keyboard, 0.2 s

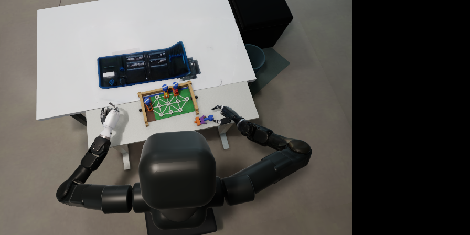R 199 1098 372, -85 52 -2, -8 -9 99, 56, tips -34 79 169, -36 152 179, -33 94 115, -52 95 113, -70 99 108. L -364 998 389, -50 19 84, 83 -17 53, 35, tips 3 88 164, 5 145 178, 14 99 112, 32 102 111, 50 107 111. Camera 1151, -1 95 31, 100 1 0

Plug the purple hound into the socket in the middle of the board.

R> f1 s1 z6 L> z7
